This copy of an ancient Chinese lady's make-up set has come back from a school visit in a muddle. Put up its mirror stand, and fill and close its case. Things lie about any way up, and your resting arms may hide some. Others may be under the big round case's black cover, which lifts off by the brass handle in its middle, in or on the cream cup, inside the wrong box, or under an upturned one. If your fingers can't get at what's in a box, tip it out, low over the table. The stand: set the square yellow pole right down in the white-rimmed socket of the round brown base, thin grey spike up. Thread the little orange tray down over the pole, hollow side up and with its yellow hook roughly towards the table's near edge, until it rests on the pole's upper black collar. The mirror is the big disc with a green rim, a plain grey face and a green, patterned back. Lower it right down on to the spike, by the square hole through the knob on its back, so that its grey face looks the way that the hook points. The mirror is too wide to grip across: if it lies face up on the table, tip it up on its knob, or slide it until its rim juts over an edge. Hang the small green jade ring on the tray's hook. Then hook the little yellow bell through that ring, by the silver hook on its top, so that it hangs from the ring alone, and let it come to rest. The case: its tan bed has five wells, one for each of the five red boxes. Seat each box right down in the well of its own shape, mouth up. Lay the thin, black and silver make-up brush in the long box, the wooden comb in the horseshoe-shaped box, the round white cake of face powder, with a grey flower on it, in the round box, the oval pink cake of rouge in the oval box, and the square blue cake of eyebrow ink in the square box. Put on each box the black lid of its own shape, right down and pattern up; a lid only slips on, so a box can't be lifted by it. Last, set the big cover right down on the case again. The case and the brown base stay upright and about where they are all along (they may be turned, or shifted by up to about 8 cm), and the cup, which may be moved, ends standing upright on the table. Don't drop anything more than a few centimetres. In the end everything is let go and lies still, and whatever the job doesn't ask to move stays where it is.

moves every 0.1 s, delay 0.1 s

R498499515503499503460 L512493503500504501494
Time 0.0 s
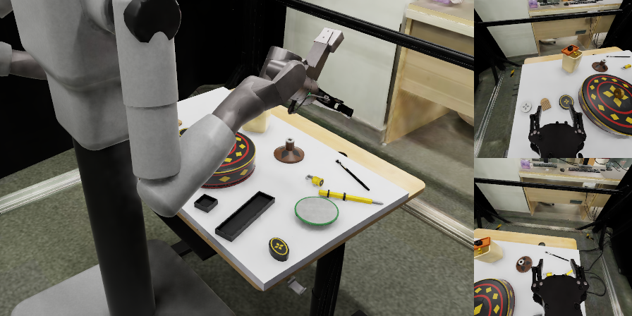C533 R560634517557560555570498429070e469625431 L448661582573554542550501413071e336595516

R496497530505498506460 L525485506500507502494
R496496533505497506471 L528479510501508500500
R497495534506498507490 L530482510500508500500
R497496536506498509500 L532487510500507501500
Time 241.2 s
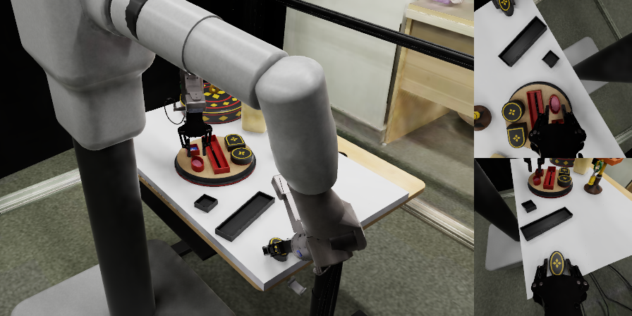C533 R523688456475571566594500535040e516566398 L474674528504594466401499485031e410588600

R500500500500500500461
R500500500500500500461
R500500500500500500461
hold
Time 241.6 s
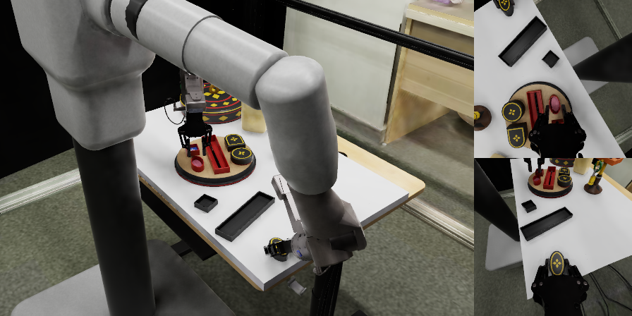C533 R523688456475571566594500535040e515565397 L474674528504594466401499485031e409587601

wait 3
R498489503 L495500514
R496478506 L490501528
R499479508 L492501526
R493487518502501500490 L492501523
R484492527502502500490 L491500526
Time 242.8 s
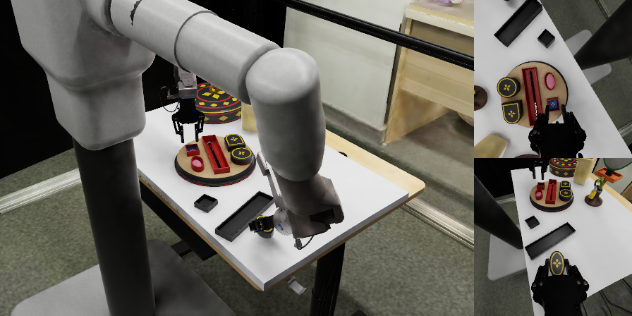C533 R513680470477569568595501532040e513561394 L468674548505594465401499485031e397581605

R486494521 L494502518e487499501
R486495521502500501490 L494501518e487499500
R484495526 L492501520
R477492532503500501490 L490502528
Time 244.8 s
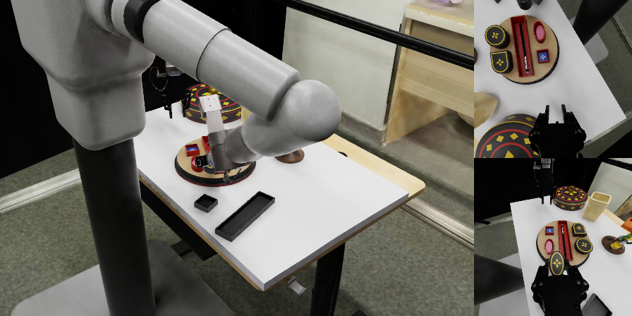C533 R481671519479561576597500526040e522579412 L456675582505594466401499485031e381573607

R489496514e497512505 L497501508
R489496512 L497500507
R491497513501500501490 L498500507
R492496512 L498500506
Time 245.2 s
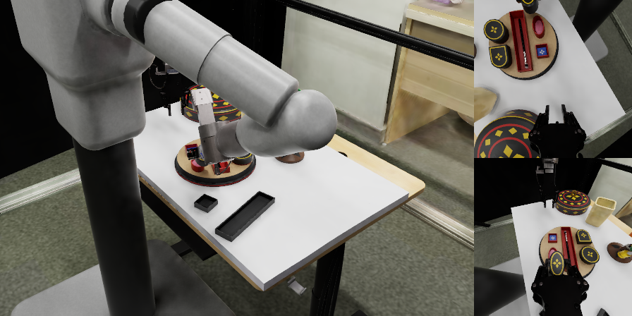C533 R476669525480560577597501525040e522584415 L456675585505594466401499485031e380572607

R496503507 L499500503
R498508505
R497508505
R498506504
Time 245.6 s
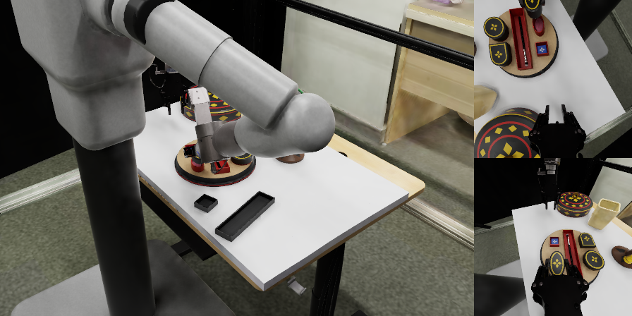C533 R475672527479560577597501525040e522587418 L455675586505594466401499485031e380572607

R498505504501501500490
R499505504
R497505504
R498504504
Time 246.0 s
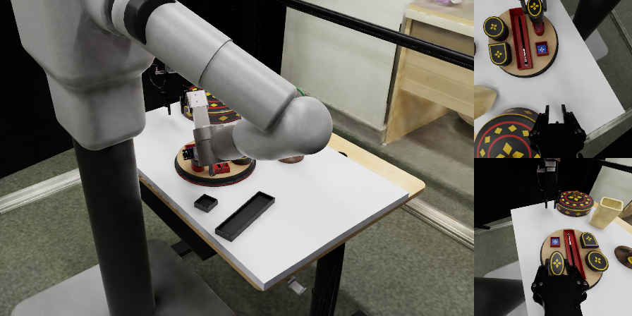C533 R474674529480560578597501524040e521589420 L455675586504594466401499485031e380572607

R499502502
hold
hold
hold
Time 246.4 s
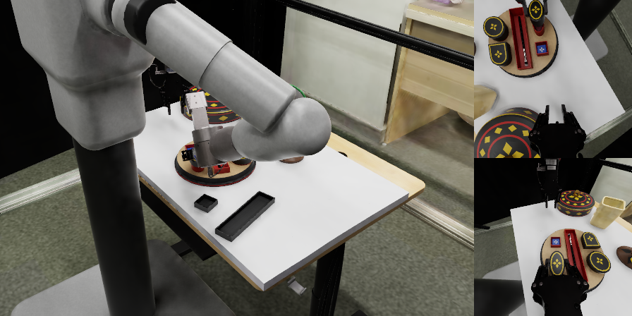C533 R473675529480559578597501524040e521590421 L455675586504594466401499485031e380572607

R501501501
R501503501
R500504501
R500505500
R500505500
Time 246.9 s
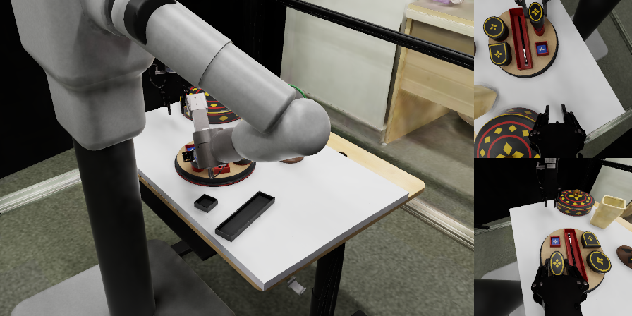C533 R474676529480559578597501524040e521590422 L455675586504594466401499485031e380572607

R499505500
R498503503
R497501505
R498500506
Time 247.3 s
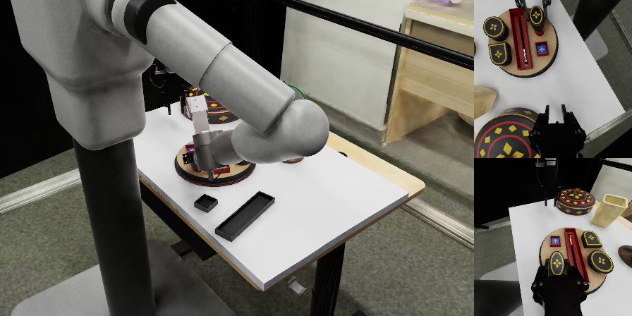C533 R473677530480559578597501524040e521591423 L455675586504594466401499485031e380572607

R499500506
R499500504
R499498503
R499499502
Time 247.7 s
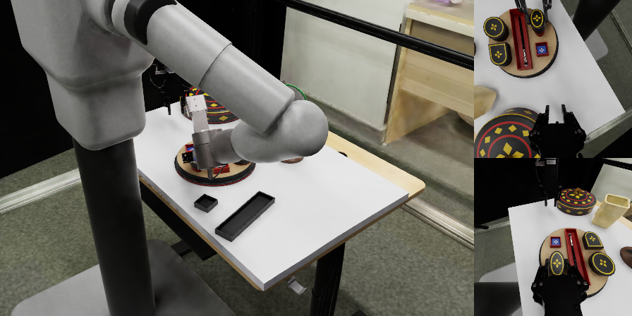C533 R473678531480560578597501524040e521592424 L455675586504594466401499485031e380572607

R499500502
R499501502497500499490
R499502502494500498490
R499499504493499498490
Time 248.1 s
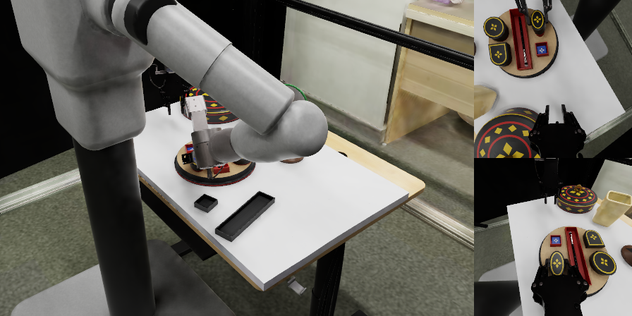C533 R473679531481564575597500524040e521592425 L455675586504594466401499485031e380572607

R499499504493499498490
R499499504495500499490
R500500503
hold
